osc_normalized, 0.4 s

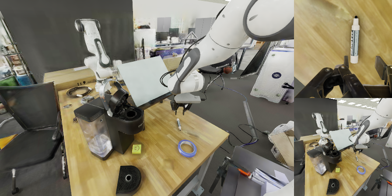R 525 -228 101, 0 0 -100, 78 63 0, 48. Camera 243 395 617, 59 -63 -51, -74 -67 -3

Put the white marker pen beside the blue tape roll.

[-0.036, 0.014, -0.335, 0.000, 0.000, 0.000, -0.09]
